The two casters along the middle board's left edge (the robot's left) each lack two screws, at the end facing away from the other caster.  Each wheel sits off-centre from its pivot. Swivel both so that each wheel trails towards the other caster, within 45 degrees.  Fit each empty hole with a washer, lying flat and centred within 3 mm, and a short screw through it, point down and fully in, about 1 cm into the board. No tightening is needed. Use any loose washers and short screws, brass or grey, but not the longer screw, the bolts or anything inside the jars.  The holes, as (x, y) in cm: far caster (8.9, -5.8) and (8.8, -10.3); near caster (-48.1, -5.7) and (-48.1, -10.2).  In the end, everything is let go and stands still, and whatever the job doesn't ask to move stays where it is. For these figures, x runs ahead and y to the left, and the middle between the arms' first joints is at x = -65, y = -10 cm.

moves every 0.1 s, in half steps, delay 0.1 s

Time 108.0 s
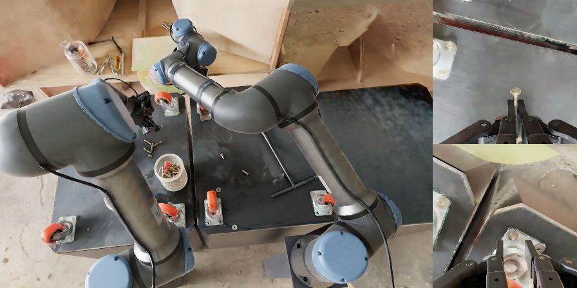C565 R471756438508599487581501558025 L437747388545589505527491404005

L551434590519528471495
L534458556513518482495
L516482524505508492495
L504496505
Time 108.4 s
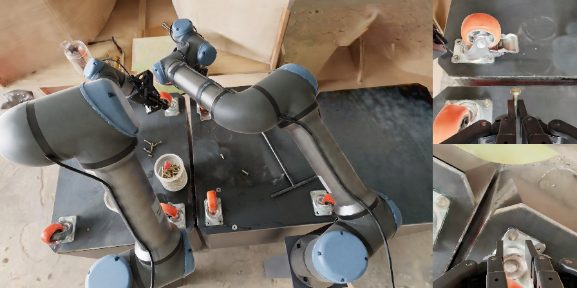C565 R471756438508599487581501558025 L446737404560579505510499400005

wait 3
R497500497499502503500
R482498487498510511500
R465496475497520525500
R451488461494528536500
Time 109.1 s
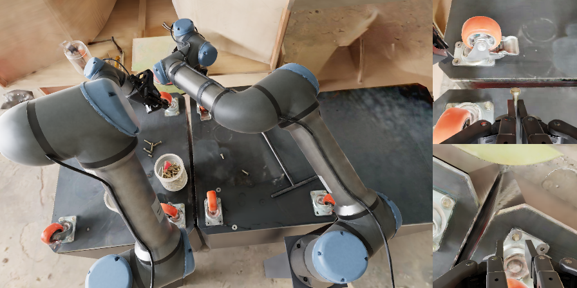C565 R470755437503599486583505555025 L446737404561579505509499400005

R442476449491534544500
R438460438488538547500
R441446428483538551500
R449432421481534552500
